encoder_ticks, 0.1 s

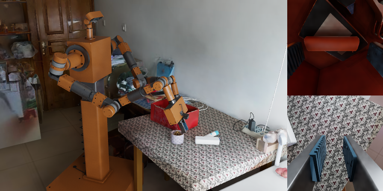R joints 156 -90 -83 -55 -3 96 4, 720 -295 175, 43 4 -90, -13 -99 -10, 21. L joints -129 -109 128 -63 3 99 115, 609 128 50, 23 12 -97, -43 90 1, 82. Camera 995 -1672 873, -33 88 -34, 94 35 0
3827,1020,1104,1423,2014,3140,2095,21,576,804,3500,1333,2088,3178,3351,82

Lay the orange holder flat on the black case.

3840,1021,1106,1438,2013,3144,2094,21,572,804,3498,1324,2085,3189,3354,85
